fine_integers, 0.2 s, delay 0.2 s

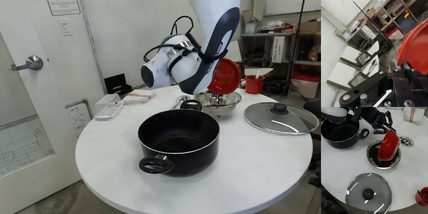R 633 -155 215, -4 -99 -12, -72 11 -69, 5. Camera 234 529 400, 66 -62 -42, -72 -69 -12
63343,-15477,21455,7483,-18633,16259,548

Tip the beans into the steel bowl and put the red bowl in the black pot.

64385,-14392,21727,6843,-17848,17413,0
